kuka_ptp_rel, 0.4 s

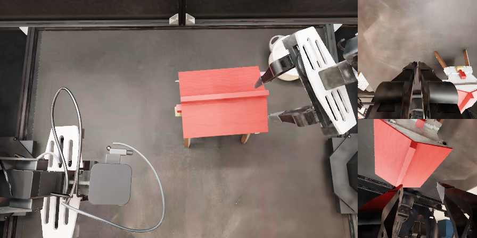R joints -28 -20 18 12 67 123, 127 -149 273, 0 45 -89, -90 -40 -20, 49. L joints -4 -15 18 4 72 -3, -3 140 241, 0 -30 -95, 100 0 0, 0. Camera 4 -1 705, 20 1 -98, -1 -100 -1

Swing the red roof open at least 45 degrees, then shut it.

R: PTP_REL {A1 4.29, A2 0.23, A3 1.54, A4 -6.52, A5 1.05, A6 -1.42}
R: GRIP(50.0)
